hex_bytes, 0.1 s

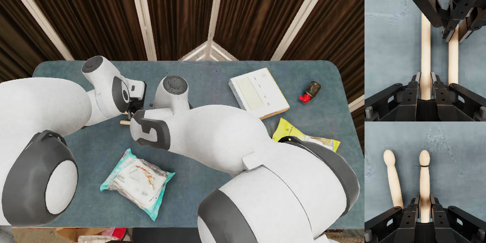R -101 848 328, -24 97 2, -10 0 -100, 15. L -178 848 382, 25 97 -2, -8 0 -100, 15. Camera 876, -1 93 37, 100 1 0

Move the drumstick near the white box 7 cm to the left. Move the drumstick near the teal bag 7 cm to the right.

80080080080080080088B7FB7F980B800800800879
